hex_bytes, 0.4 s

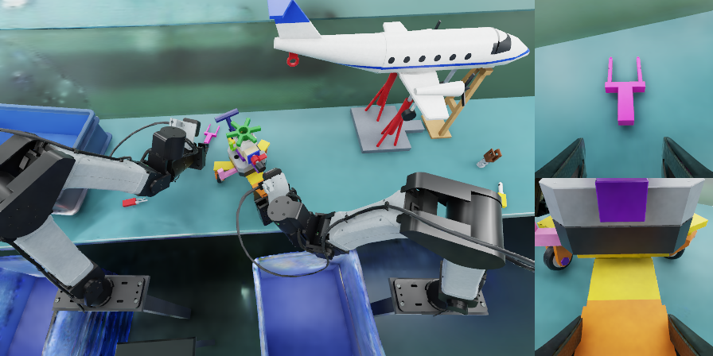R -15 652 337, -47 37 81, 87 0 50, 50. L -210 665 490, 20 54 81, 97 0 -24, 48. Camera 714, -1 87 49, 100 1 0

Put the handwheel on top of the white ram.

81D7587F46D18168869BF7F282389080383C806825
